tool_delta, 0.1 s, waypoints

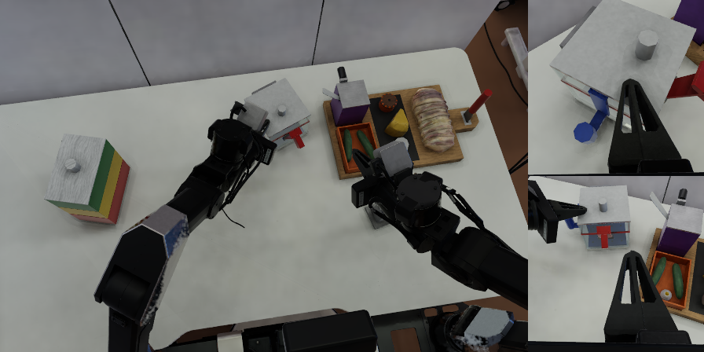R 162 698 279, -42 38 82, 89 1 45, 0. L 3 812 394, 44 45 77, 87 0 -50, 0. Camera 922, 0 95 33, 100 0 0

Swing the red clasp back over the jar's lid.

R486485535498495499500 L496501500500499500500
